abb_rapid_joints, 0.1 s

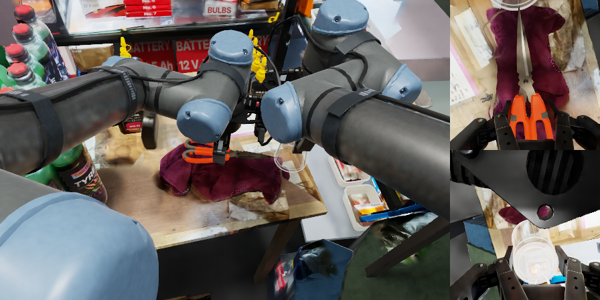R joints -68 -95 -111 -64 90 -64, 506 -248 165, 0 0 -100, 100 -9 0, 60. L joints -115 -119 -91 -59 90 79, 531 -87 92, 0 0 -100, -97 26 0, 53. Camera 76 -5 752, 57 -11 -81, -11 -99 6
T_ROB_R: MoveAbsJ [-68.4,-95.5,-111.1,-63.5,90.3,-64.1], vmax, fine, tool0;
T_ROB_R: g_MoveTo 59.6;
T_ROB_L: MoveAbsJ [-115.0,-119.2,-91.1,-59.4,89.9,79.2], vmax, fine, tool0;
T_ROB_L: g_MoveTo 52.8;

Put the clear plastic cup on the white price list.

T_ROB_R: g_MoveTo 60.2;
T_ROB_L: MoveAbsJ [-114.9,-119.1,-91.4,-59.3,89.9,79.3], vmax, fine, tool0;
T_ROB_L: g_MoveTo 12.1;
